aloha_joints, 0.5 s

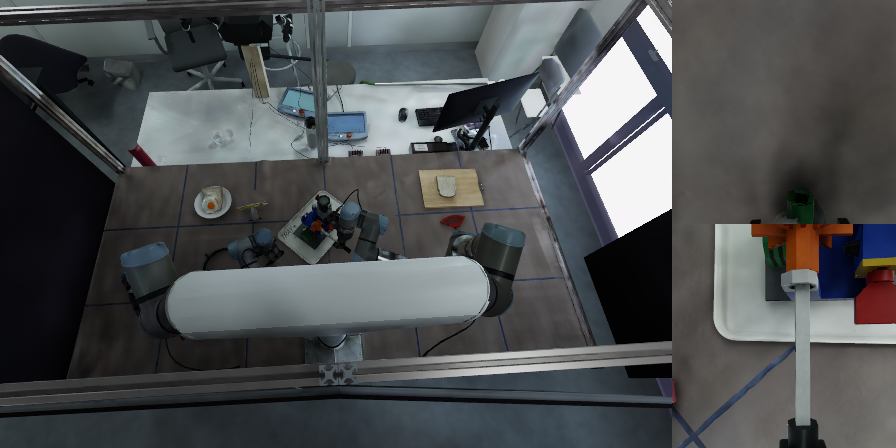R joints 31 -50 104 -100 118 20, 383 -70 169, -8 10 -99, 73 -67 -13, 19. L joints -31 -108 -101 -97 -97 71, 433 322 25, 17 19 -97, -67 74 3, 52. Camera -192 -6 1651, 42 -3 -91, -7 -100 0
[-0.533, -1.880, -1.757, -1.701, -1.699, 1.246, 0.59, 0.542, -0.881, 1.822, -1.742, 2.052, 0.349, 0.22]

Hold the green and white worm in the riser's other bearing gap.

[-0.529, -1.880, -1.749, -1.708, -1.696, 1.246, 0.54, 0.542, -0.881, 1.822, -1.742, 2.052, 0.349, 0.00]
